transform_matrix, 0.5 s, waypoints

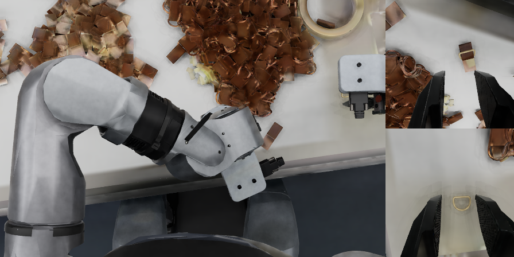R 240 -220 27, -3 43 -90, 100 0 -3, 32. L 177 -20 49, 9 7 -99, -40 91 3, 28. Camera 133 -6 715, 8 3 -100, -1 -100 -3
right matrix: 0.014 0.999 -0.031 0.240 0.903 0.000 0.429 -0.220 0.429 -0.034 -0.903 0.027; gripper: 0.032
left matrix: -0.911 -0.404 0.086 0.177 -0.399 0.914 0.073 -0.020 -0.108 0.032 -0.994 0.049; gripper: 0.028

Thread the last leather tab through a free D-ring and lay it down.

right matrix: 0.017 1.000 -0.008 0.246 0.905 -0.012 0.425 -0.224 0.425 -0.014 -0.905 0.032; gripper: 0.033
left matrix: -0.989 -0.134 0.065 0.179 -0.131 0.990 0.054 -0.045 -0.072 0.045 -0.996 0.056; gripper: 0.029
